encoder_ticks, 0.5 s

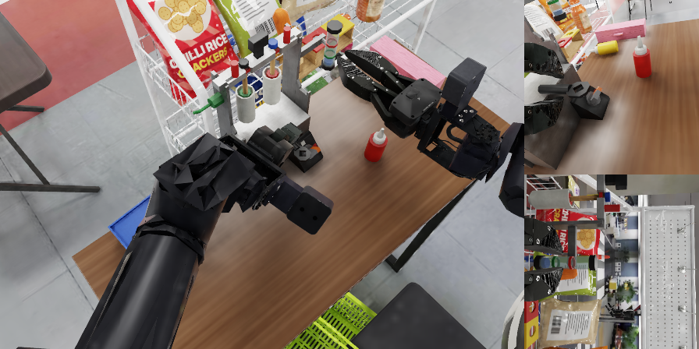R joints 18 -10 18 -118 -3 4 -19, 495 -145 214, 100 2 0, 2 -100 1, 19. L joints -67 46 -89 -94 -39 -21 -22, 477 -4 121, 27 -68 -68, -1 71 -71, 26. Camera 178 310 774, 38 -31 -87, -65 -76 -1
2248,1937,2248,710,2010,2095,1835,19,1287,2568,1039,977,1604,1814,1799,26

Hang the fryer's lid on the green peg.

2246,1928,2252,710,2001,2095,1824,20,1287,2567,1039,978,1604,1814,1799,27
